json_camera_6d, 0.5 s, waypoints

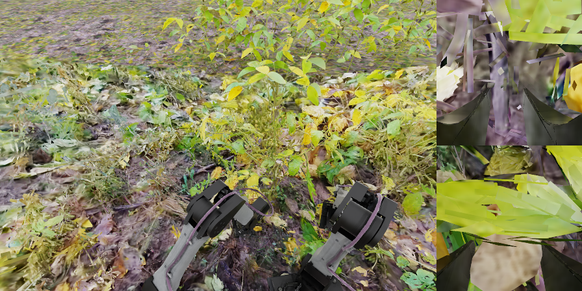R 445 307 961, 17 4 98, 97 17 -17, 58. L 97 372 1025, -8 34 94, 99 -11 12, 29. Camera 987, 0 -72 -69
{"right": {"position": [0.445, 0.307, 0.961], "rotation": [0.174, -0.985, 0.010, 0.970, 0.170, -0.173], "gripper": 0.058}, "left": {"position": [0.097, 0.372, 1.025], "rotation": [-0.148, -0.933, 0.327, 0.986, -0.114, 0.121], "gripper": 0.029}}

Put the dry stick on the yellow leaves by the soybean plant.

{"right": {"position": [0.445, 0.308, 0.961], "rotation": [0.175, -0.985, 0.010, 0.970, 0.171, -0.173], "gripper": 0.051}, "left": {"position": [0.092, 0.375, 1.030], "rotation": [-0.147, -0.931, 0.335, 0.986, -0.109, 0.128], "gripper": 0.014}}
